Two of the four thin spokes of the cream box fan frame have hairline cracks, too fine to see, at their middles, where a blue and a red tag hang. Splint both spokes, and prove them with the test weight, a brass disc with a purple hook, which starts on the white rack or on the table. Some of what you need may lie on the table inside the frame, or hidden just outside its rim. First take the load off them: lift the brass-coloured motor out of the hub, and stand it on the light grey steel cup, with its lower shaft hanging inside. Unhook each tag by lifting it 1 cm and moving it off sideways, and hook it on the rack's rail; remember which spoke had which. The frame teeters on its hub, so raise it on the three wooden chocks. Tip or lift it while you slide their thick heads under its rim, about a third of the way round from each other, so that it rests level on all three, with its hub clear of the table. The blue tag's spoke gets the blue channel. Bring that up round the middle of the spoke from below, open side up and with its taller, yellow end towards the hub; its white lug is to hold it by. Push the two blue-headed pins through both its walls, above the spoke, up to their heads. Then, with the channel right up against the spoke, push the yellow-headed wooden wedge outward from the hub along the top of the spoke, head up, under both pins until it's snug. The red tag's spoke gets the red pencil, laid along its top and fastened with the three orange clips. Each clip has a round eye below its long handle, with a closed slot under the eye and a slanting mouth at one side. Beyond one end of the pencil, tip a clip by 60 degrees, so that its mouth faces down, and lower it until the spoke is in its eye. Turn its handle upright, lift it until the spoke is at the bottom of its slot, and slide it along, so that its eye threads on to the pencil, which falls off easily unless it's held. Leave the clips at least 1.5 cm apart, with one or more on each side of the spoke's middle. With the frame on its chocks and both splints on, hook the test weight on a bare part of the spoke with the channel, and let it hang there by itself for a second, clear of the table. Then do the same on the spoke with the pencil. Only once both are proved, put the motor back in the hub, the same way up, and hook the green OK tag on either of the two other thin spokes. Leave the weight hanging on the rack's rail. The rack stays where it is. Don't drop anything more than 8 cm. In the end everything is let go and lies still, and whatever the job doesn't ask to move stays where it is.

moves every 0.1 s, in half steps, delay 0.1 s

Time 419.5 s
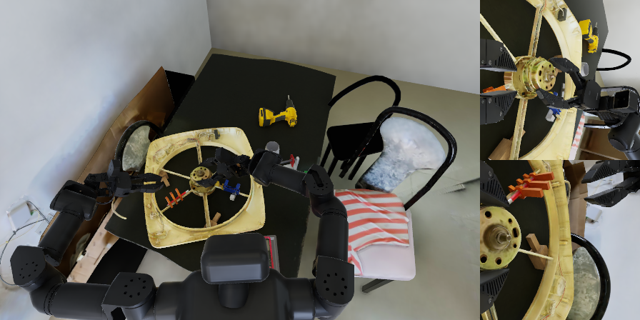C555 R443767418413549507508499600082e560707356 L411747399579550535540501408026e358702294

R500514498
R500514498
R500516496
R500516494
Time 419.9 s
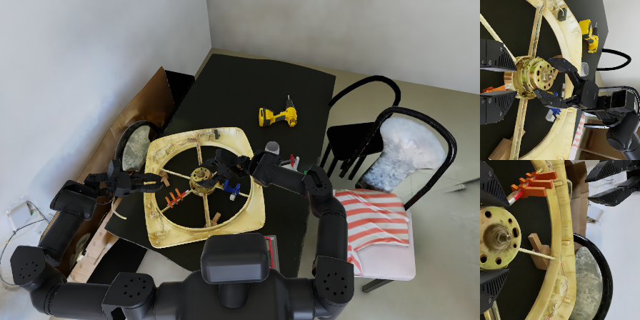C555 R443768418413549507508498600082e559708356 L411747399579550535540501408026e358702294

R502518494
R504516496
R504518494
R504520494
